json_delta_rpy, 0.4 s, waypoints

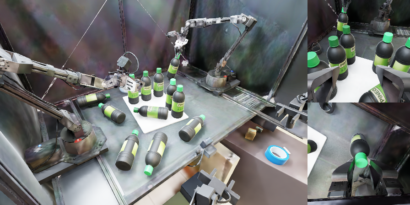R 246 -311 202, 22 10 -97, 45 -90 0, 28. L 56 128 214, 20 -92 -33, -98 -22 1, 66. Camera -570 479 604, 66 -47 -59, -58 -82 0

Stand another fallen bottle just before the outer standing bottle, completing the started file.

{"right": {"position": {"x": -101.4, "y": 100.9, "z": 32.0}, "rotation": {"roll": -7.6, "pitch": 14.4, "yaw": 6.2}, "grip": 0.00}, "left": {"position": {"x": 0.1, "y": -0.2, "z": 0.1}, "rotation": {"roll": 0.0, "pitch": 0.1, "yaw": 0.1}}}
